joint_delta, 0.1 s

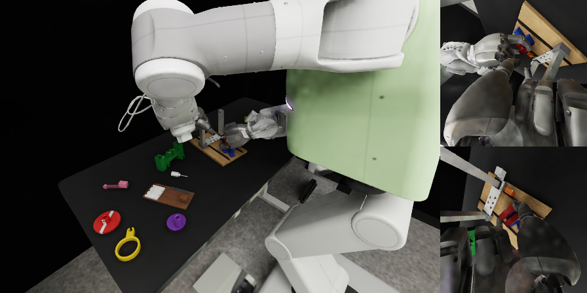R joints 20 -11 37 89 108 20 21, 401 2 62, 76 -42 -50, -48 -88 1, 45, tips -50 -70 199, -49 -127 200, -24 -79 96, -4 -83 91, 16 -88 80. L joints 97 -44 -38 84 -75 -13 21, 422 93 142, -23 -48 -85, 90 -45 1, 21, tips -42 79 195, -42 107 195, -25 76 99, -5 79 94, 14 82 85. Camera -67 610 564, 53 -62 -57, -76 -65 0

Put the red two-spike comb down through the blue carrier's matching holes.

R511493484496517511492455t500500500i500499500 L500500500500500500500502t500500500i500500500r500500500
